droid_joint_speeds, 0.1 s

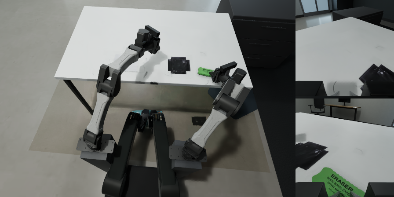R joints -32 122 73 27 -56 -22, 510 -410 25, 87 44 -22, 46 -89 6, 20. L joints -22 139 125 -7 17 5, 613 -43 106, 72 -60 -34, -63 -77 2, 18. Camera -199 -32 852, 50 2 -87, 8 -100 2

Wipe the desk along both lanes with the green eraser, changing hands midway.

[0.18, 0.25, 0.38, 0.02, 0.24, 0.22, 0.72, 0.04, 0.12, 0.20, -0.10, 0.04, 0.02, 0.73]
